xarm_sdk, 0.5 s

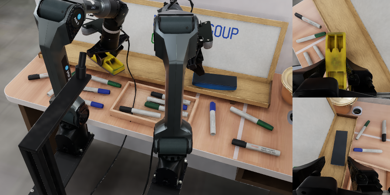R 356 -135 110, 20 -46 -87, -95 -29 -6, 66. L 289 185 95, 7 26 -96, 91 -41 -4, 48. Camera -516 -281 765, 68 27 -68, 36 -93 0
right.set_servo_cartesian([355.9, -134.8, 110.0, -176.1, -29.8, -74.8])
right.set_gripper_position(560)
left.set_servo_cartesian([288.8, 184.6, 94.7, -177.5, -15.7, 64.9])
left.set_gripper_position(409)

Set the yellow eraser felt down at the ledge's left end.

right.set_servo_cartesian([354.1, -134.8, 110.2, -176.4, -30.0, -75.1])
right.set_gripper_position(554)
left.set_servo_cartesian([317.0, 260.8, 98.5, -178.8, -15.5, 74.5])
left.set_gripper_position(41)
